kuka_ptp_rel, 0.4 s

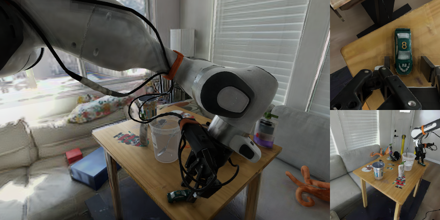R joints -14 15 -16 -104 5 90 2, 434 -221 18, -40 26 -88, 54 84 1, 50. Camera 132 -453 413, 64 67 -39, 72 -70 -2

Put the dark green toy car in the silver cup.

PTP_REL {A1 -0.08, A2 -0.03, A3 0.04, A4 0.04, A5 0.02, A6 -0.05, A7 0.16}
GRIP(9.9)
